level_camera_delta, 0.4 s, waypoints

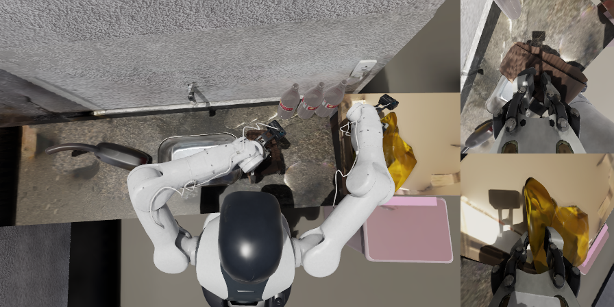R 598 1230 349, 62 78 8, 57 -38 -73, 29. L 79 1093 226, 34 90 27, 62 0 -79, 9. Camera 1357, -6 98 19, 100 6 0

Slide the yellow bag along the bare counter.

R489499494500494501471 L476500501500499501491
